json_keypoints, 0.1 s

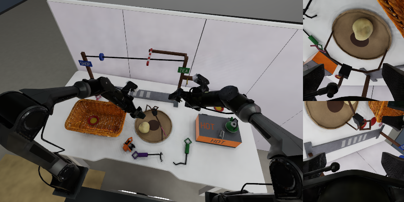R 335 -93 244, 36 64 -67, -23 76 60, 100. L 296 91 169, 17 -55 -82, 65 68 -32, 96. Camera -95 -26 758, 62 8 -78, 17 -98 3
{"right": {"points": [291.7, -170.0, 325.1, 349.1, -138.5, 208.1, 321.3, -47.1, 280.3]}, "left": {"points": [275.0, 157.3, 267.3, 333.6, 130.9, 150.7, 258.0, 51.7, 187.9]}}

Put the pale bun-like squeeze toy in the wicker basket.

{"left": {"points": [273.4, 159.8, 247.9, 339.6, 128.6, 136.9, 248.5, 62.9, 160.3]}}
